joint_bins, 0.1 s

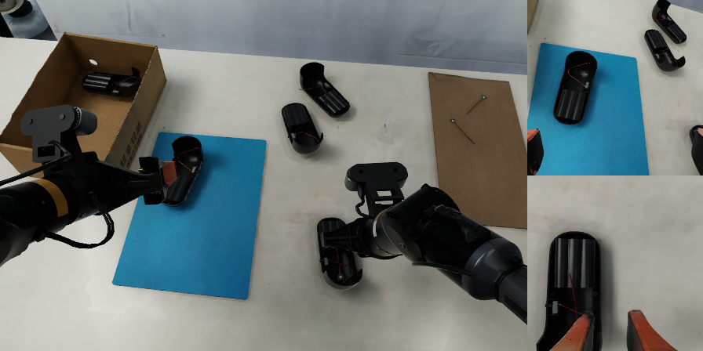R joints 25 86 -47 -11 41 29, 271 -167 104, 32 3 -95, 13 -99 2, 25. L joints -33 58 -47 11 40 -41, 280 168 239, 68 -29 -67, -7 -94 34, 100. Camera -3 -25 722, 52 4 -85, 8 -100 0

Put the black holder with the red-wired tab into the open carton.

120 125 130 129 127 122 90 121 138 120 131 131 120 255
